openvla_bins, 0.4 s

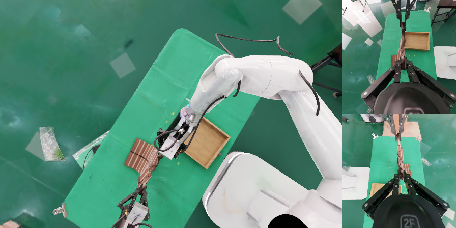R -34 145 868, -40 59 70, -84 -55 -2, 12. L -105 275 856, 21 -54 82, 87 48 9, 12. Camera 1244, 0 -11 -99

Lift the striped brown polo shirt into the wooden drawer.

97 93 76 140 111 133 0 93 92 76 146 99 142 0
